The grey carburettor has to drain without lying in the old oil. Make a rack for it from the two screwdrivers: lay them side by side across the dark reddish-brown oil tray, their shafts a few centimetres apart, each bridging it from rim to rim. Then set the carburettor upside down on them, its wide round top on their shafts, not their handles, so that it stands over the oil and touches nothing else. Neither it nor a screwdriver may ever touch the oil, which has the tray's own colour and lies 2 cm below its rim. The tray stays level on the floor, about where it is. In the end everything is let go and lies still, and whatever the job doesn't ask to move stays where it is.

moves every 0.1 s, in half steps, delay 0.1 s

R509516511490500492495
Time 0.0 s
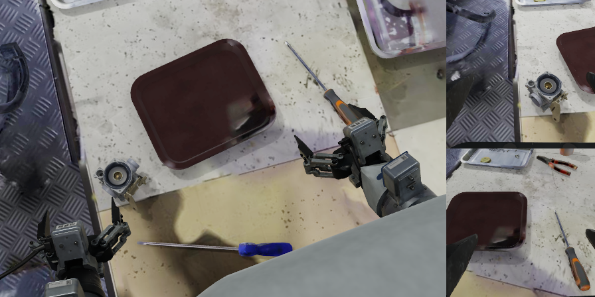C577 R542740318458557570586500551102e620667196 L447741286483557580598501520101e471667140

R517534525478498484495
R525544551468496476486
R533558564457496470488
R537560576456494468482e663466855
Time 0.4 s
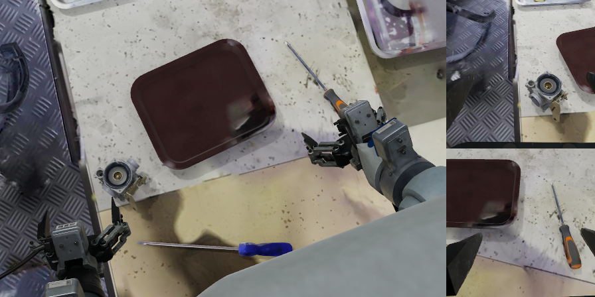C577 R546750324467577554586502551090e625672215 L447741286483557580598501520101e471667140

R549582568447488458488e634406915
R573600570437488449483e563366928
R610610585432490439488e490328926
R646604599436494435484e436308882
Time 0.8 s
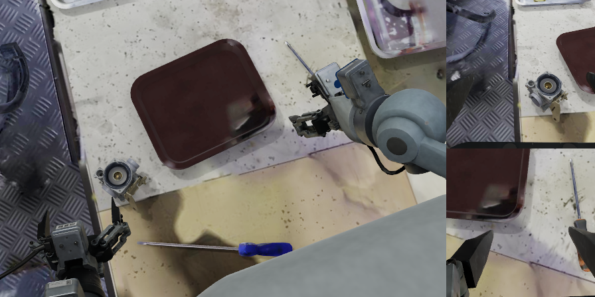C577 R538762329470592527580509559070e636667265 L447741286483557580598501520101e471667140

R673600613437498432489e383290851
R683578620454504437493e388312774
R684556629473510444500e403336706
R669524630489512454500e431368637
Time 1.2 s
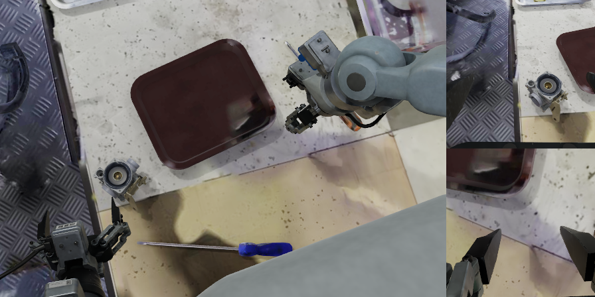C577 R544777329487599498578512562060e627653301 L447741286483557580598501520101e471667140

R625502609500510470500e461412575
R555492561506502487500
R506502500
hold
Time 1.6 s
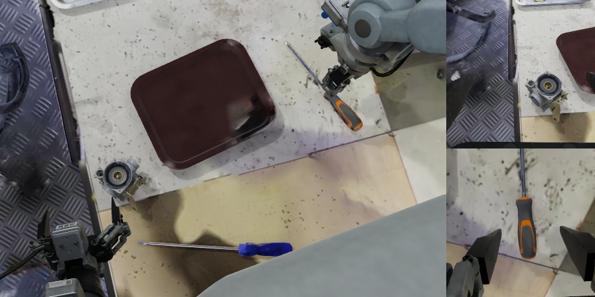C577 R560777343500600499581501559060e620640314 L447741286483557580598501520101e471667140

hold
hold
R498516499
R499534497
R501560492500498500489
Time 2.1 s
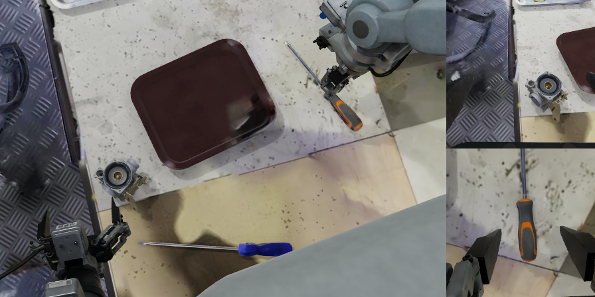C577 R559779343500600499581501559060e618642315 L447741286483557580598501520101e471667140

R503578491500498500489e455524520
R505572491500500500491e452518522
R513554500
R509534505
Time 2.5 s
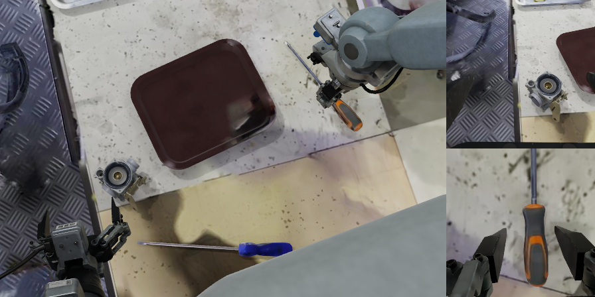C577 R559793343499600499580501560049e611646318 L447741286483557580598501520101e471667140

R505522498
R503512497498500499460e480494514
R503506497498500499460e477486517
R502500505501498498464
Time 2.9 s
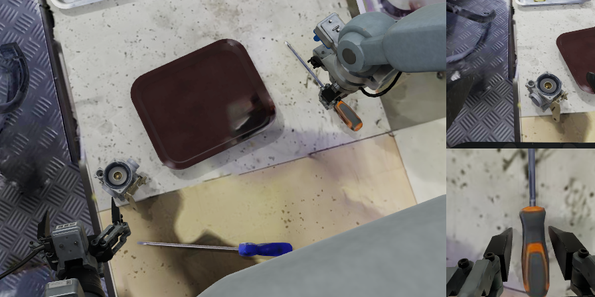C577 R559796342499600498580502560022e608647319 L447741286483557580598501520101e471667140

R503500503503500499479
R499500502502500501479
R499500497500500500479
R499482497
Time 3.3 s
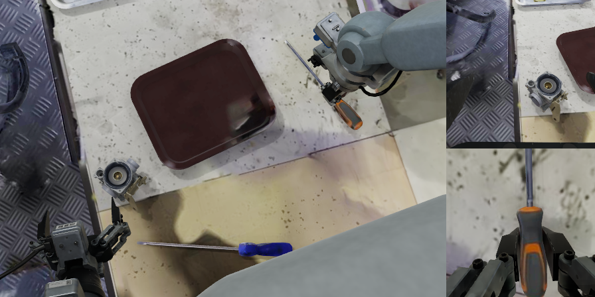C577 R559796342500600499580501560022e608645320 L447741286483557580598501520101e471667140

R498464499
R490444505499490502490
R481434506501480503490
R466448507502462501490e478446528
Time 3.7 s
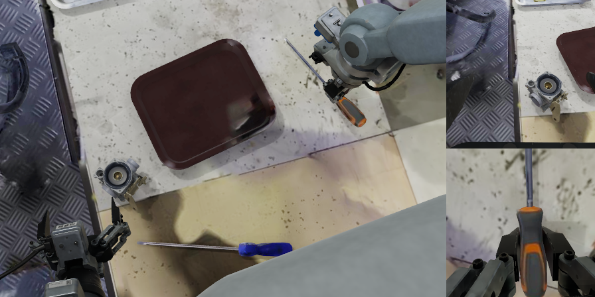C577 R559786343500600499576501565022e608640322 L447741286483557580598501520101e471667140

R456468506500448500490e446450539
R451478508500438500490
R456486512503434499490
R454488511503434499490
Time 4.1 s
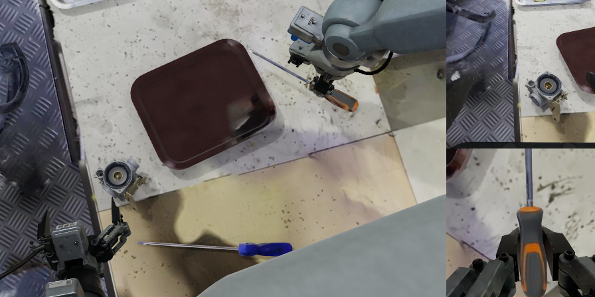C577 R548781343500600499540501591022e598631327 L447741286483557580598501520101e471667140

R451488513500434500490e411460531
R452488517500434500490e404458528
R457488521503434499490
R457488519503434499490
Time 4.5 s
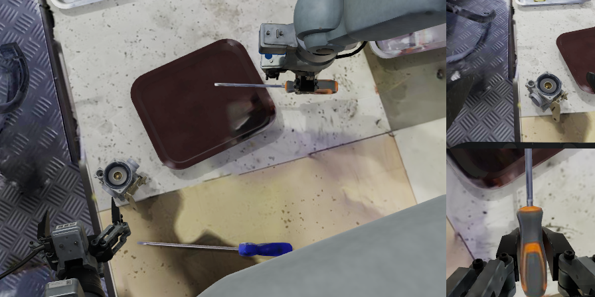C577 R538779345500600498492502600022e582625332 L447741286483557580598501520101e471667140

R452488515503434499490
R450488517503434499490
R452488515502434501490
R452488515502434501490
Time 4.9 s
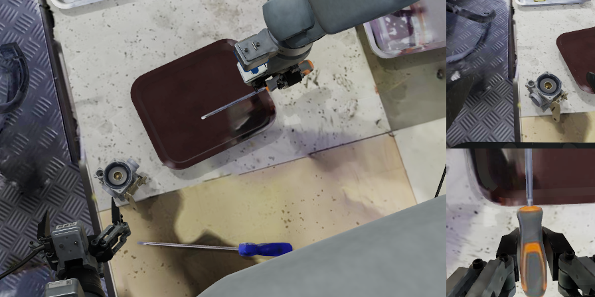C577 R527777347500600499445501583022e567621333 L447741286483557580598501520101e471667140

R452488515503434499490e463498498
R450488515503434499490e472504497
R444490510499436502490
R444490508499434502490
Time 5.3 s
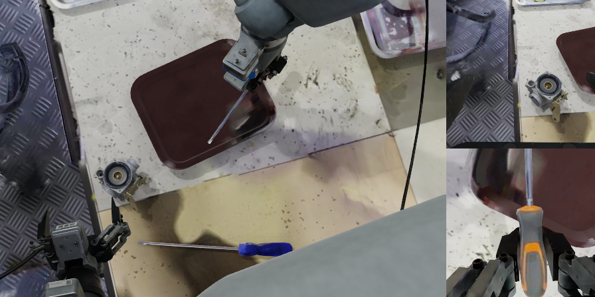C577 R517775348501600500412501547022e559620333 L447741286483557580598501520101e471667140

R450488517502434501490e474506495
R450488517503434499490e486514497
R444490508499438502490
R441492505497436501490
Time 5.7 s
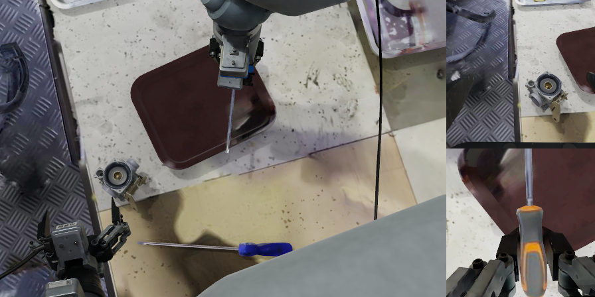C577 R506773351500600501400500498022e552622332 L447741286483557580598501520101e471667140

R447490511500434500490e479516493
R461502514502450501490e499532497
R470518502499470502490
R484526497497486501490
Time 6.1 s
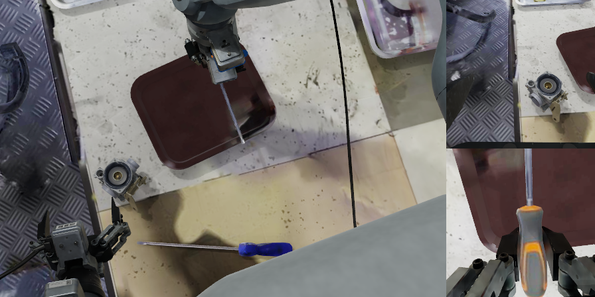C577 R498773353500600502408501461022e549625330 L447741286483557580598501520101e471667140

R492524497e515540499
R504514501e523530502
R498506495
R497500497
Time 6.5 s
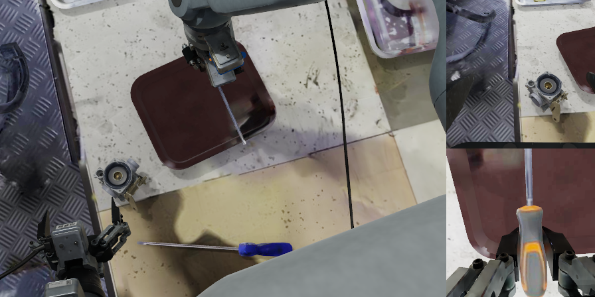C577 R497776353500600501408500460022e549630330 L447741286483557580598501520101e471667140

hold
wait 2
R502520494500498500490
R502540494500496500490
R504542495
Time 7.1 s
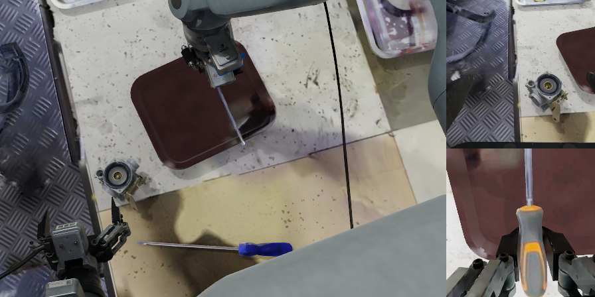C577 R497779352500600501409500459022e550633329 L447741286483557580598501520101e471667140

R504532499e515546493
R503520503e523542495
R497516497
R496510499
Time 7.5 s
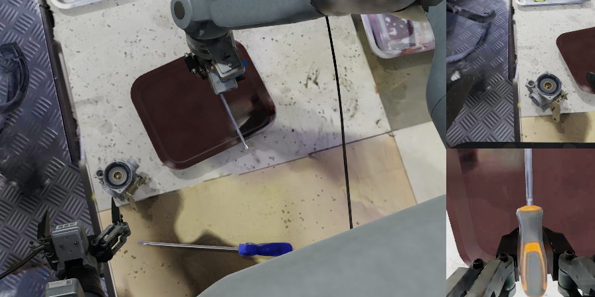C577 R498784352500600501409500459022e551640328 L447741286483557580598501520101e471667140

R499506502
R499502502500500500518e513518498
R498502499500500500518e516518497
R499502497497502501515
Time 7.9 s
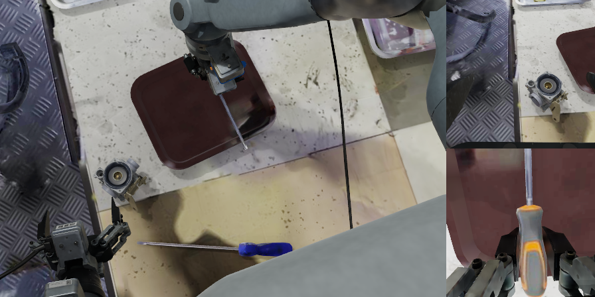C577 R498785352500600502409501459034e552642327 L447741286483557580598501520101e471667140

R500502500498500499505
hold
hold
hold
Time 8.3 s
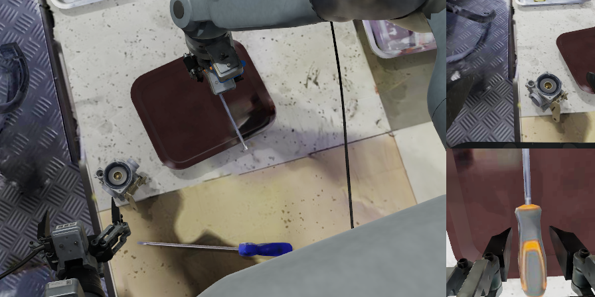C577 R498785352500600501409500459038e553642328 L447741286483557580598501520101e471667140

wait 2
R501480498
R501460498
R501442485499510502500
R502434471499520502500e555466519
R506454439497536501500e564490511
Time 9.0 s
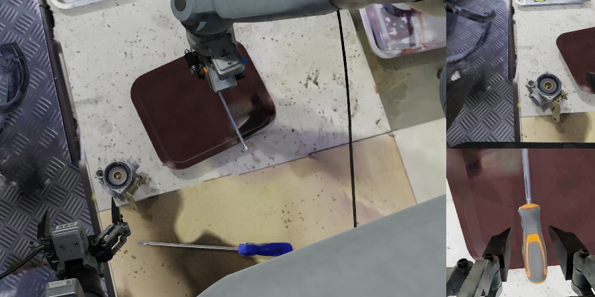C577 R500776350502600501406502466038e559638330 L447741286483557580598501520101e471667140

R502474414495550502500
R509492393491558501507
R515500391492562499507
R518502388492564497508
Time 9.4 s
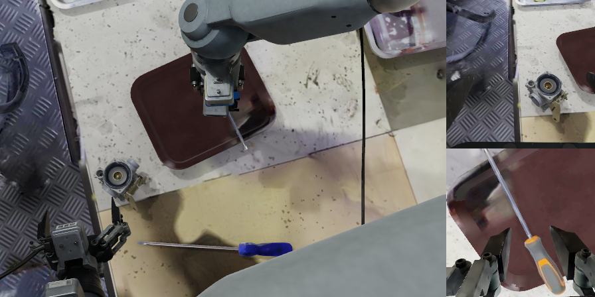C577 R503773334501600498401501510043e571639330 L447741286483557580598501520101e471667140

R516502387492564497505e557550482
R518502388492564497506e562558475
R515502384492566499505
R513500388492566499506
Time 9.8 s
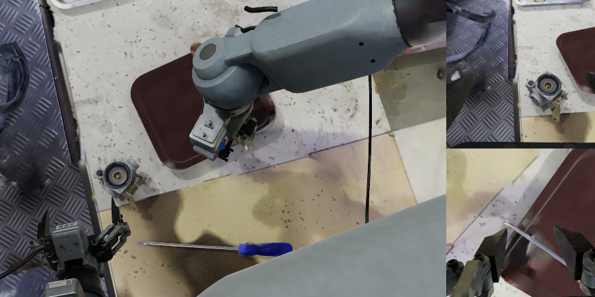C577 R507774313502600495418505557050e579646328 L447741286483557580598501520101e471667140

R518500392492566497500
R507500431494536498500
R530498451504548489500e370370550
R552504442506568483500e391404528
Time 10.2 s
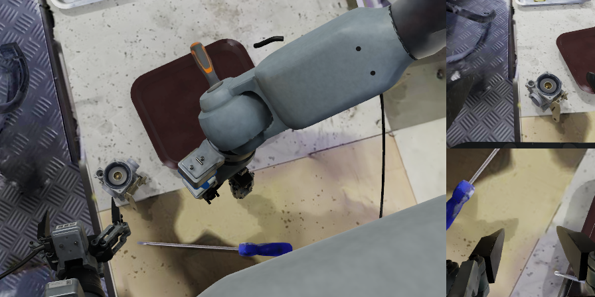C577 R505773295497599486439509579054e575644329 L447741286483557580598501520101e471667140

R557506414502580482507e433458511
R559506396501588479507e485514495
R557506395498582480507e511544487
R550506392495568483500e520556484
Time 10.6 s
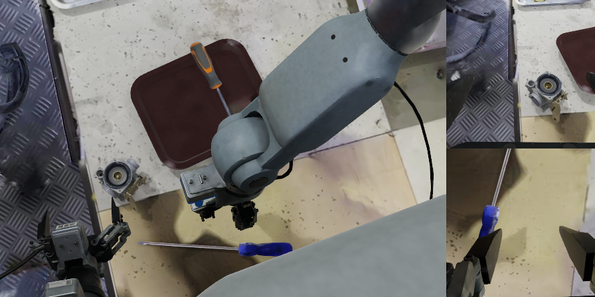C577 R511774280499599487485512598060e567639330 L447741286483557580598501520101e471667140

R527510429496534492500
R504514470498510499500
R500510494e476494502
R500504500e475486504
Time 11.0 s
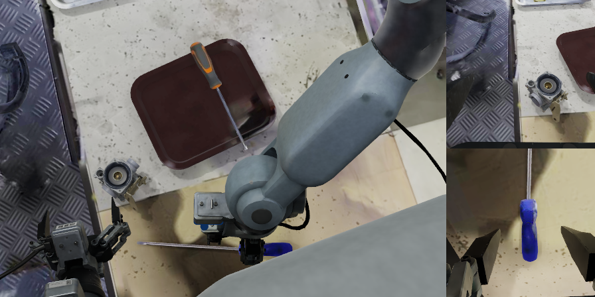C577 R515777270500599485502515599062e569645328 L447741286483557580598501520101e471667140

R502500507
R501500504
hold
hold
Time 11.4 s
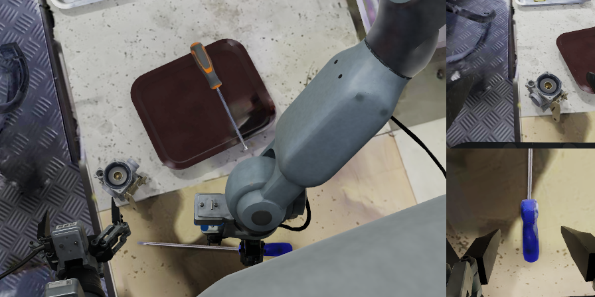C577 R515777271500599485502515599062e566645328 L447741286483557580598501520101e471667140

R500518500
R501534498
R503560491499500497490e467528486
R501576490499500497490e462540481
R505568493501500498491
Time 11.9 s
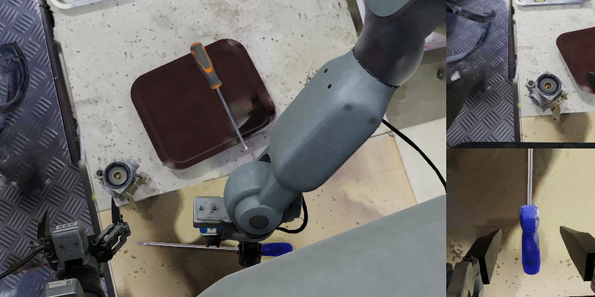C577 R514787270500599485501515599055e562649326 L447741286483557580598501520101e471667140

R506556494
R502536494
R501522496
R501510498500500500460
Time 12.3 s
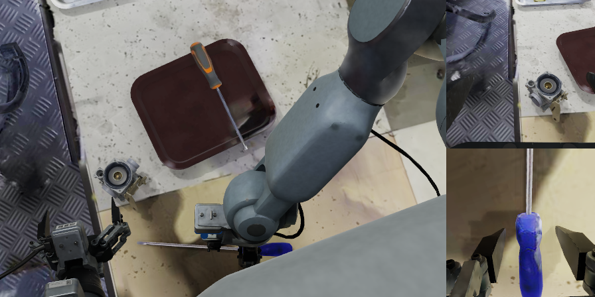C577 R514795269501599486502514599051e560654324 L447741286483557580598501520101e471667140

R501504496500498500460
R501502496500498500460
R501502496500500500476
R501500496500500500476
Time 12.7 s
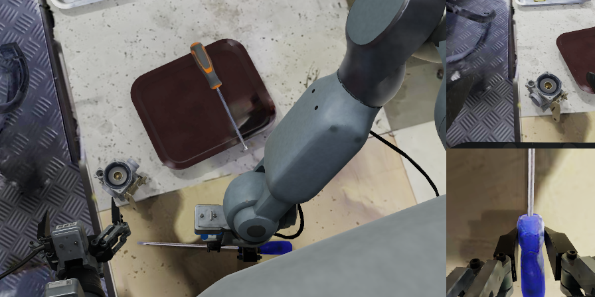C577 R514795269501599486501514599025e559655323 L447741286483557580598501520101e471667140

R501500496500500500476
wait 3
R501482498
R501464498
R494444513499490502490
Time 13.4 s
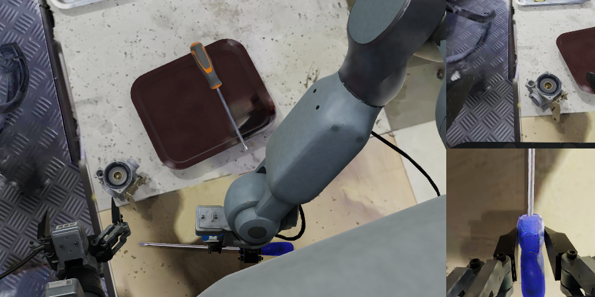C577 R515792269501599486502514599025e559652325 L447741286483557580598501520101e471667140

R487432525501482503490
R478446556504464506490
R473462573504448508490
R474476595506442506490
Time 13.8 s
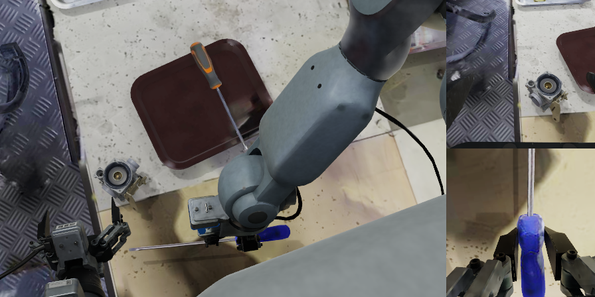C577 R511782276501599486476514596025e555640328 L447741286483557580598501520101e471667140

R472482607508438507490
R470486610508436507490
R472486611509436505490
R472484613511436506490e481462500
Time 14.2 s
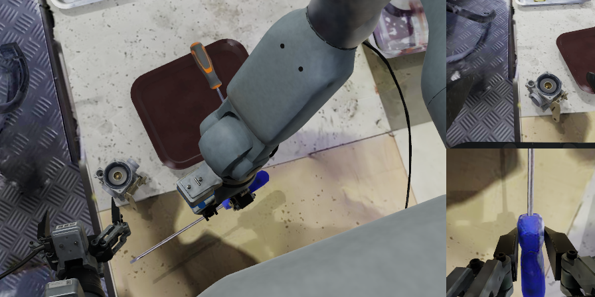C577 R505779295501599489433508574025e545627329 L447741286483557580598501520101e471667140

R470484612509436505490e501476503
R466484605507440505490
R463484606509438505490
R469484608509436503490e500492500
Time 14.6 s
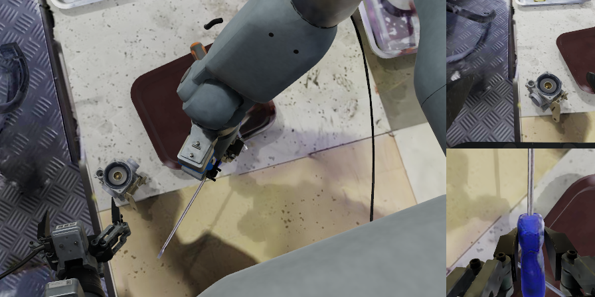C577 R499776315501600494406502533025e541622328 L447741286483557580598501520101e471667140

R469484608508438503490e509502503
R463484601505438504490
R465484602508438503490
R467484603508438501490e504520499
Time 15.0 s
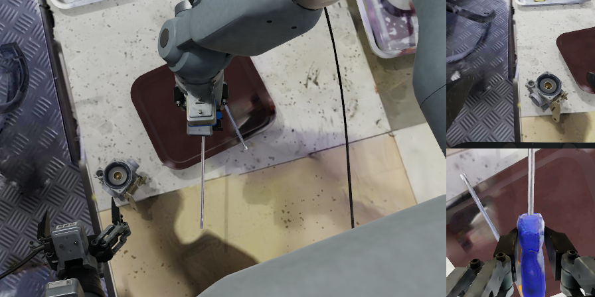C577 R493773335501600499401501484025e540622328 L447741286483557580598501520101e471667140

R465484600506438502490e508528501
R471500577503456503490
R478514556504474501490
R489522526503486499490e512546496
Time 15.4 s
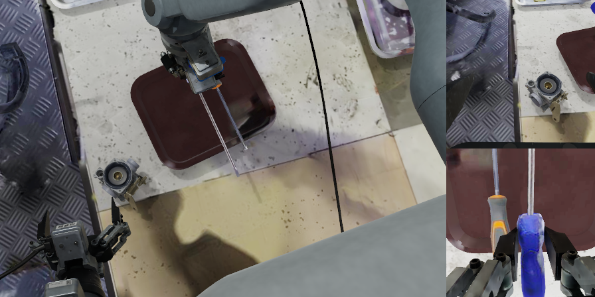C577 R488773351501600502413502450025e541627327 L447741286483557580598501520101e471667140

R490520509
R496512501
R497502503
R495498502
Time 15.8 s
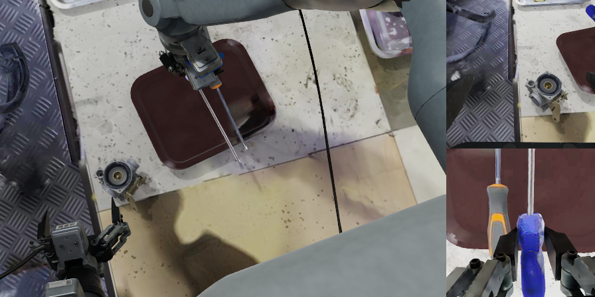C577 R488776352501600502414502449025e541633327 L447741286483557580598501520101e471667140

R496498501
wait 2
R500518500501498503490
R502536501
R507540498
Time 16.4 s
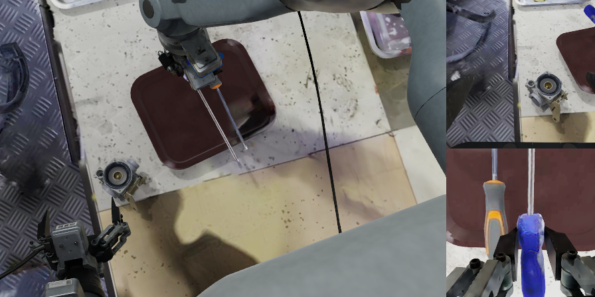C577 R487779352499600503414501449025e542635326 L447741286483557580598501520101e471667140

R502530501e517546493
R501520503e525542496
R499516497
R498508499
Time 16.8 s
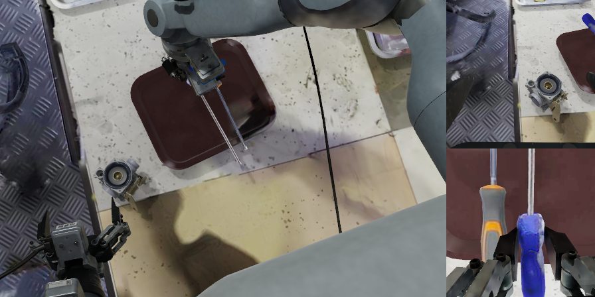C577 R488784352499600503414501448025e544642325 L447741286483557580598501520101e471667140

R499506502
R499504502502500501514e513516498
R500502500500500500510e517518500
R499502496498502499508
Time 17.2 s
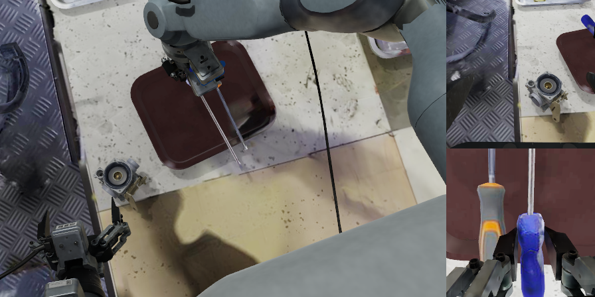C577 R488785352500600504414501448033e545644325 L447741286483557580598501520101e471667140

hold
hold
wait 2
R503482499
R503464499
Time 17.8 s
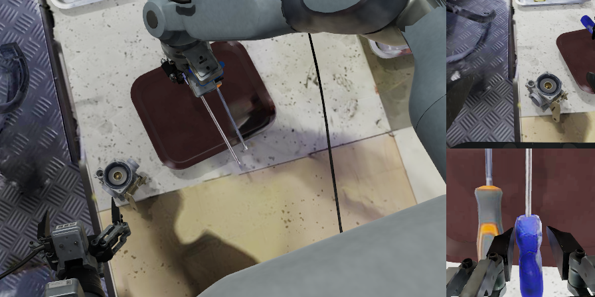C577 R488784351500600503414502449034e547643325 L447741286483557580598501520101e471667140

R492444487504496506500
R485434471507494509500e556456528
R475450432511486517516e569476522
R457468403516482527516
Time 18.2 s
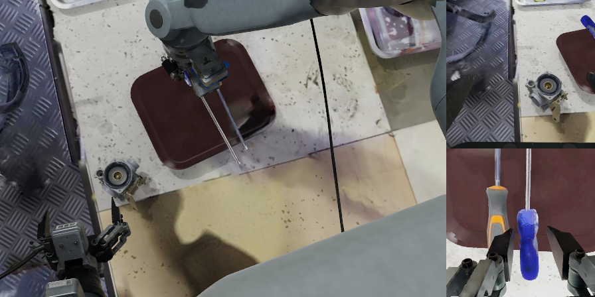C577 R486773349493599511416501446038e554638329 L447741286483557580598501520101e471667140

R454488370519478530525
R455494362524476529517
R462502353524476527524e522558484
R462504353524476527517e511578474
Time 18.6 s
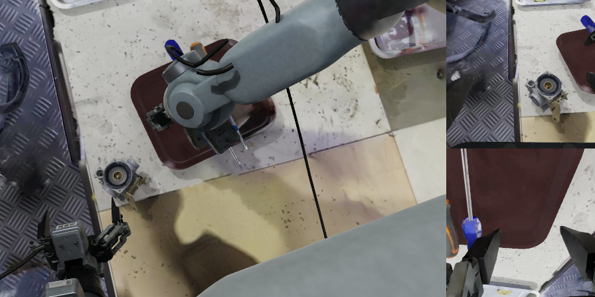C577 R476771326469591529426496432066e560642329 L447741286483557580598501520101e471667140

R461506355524480527525
R460504359529480527517
R468508379524482521520e475590449
R475514400520486515512e496592446
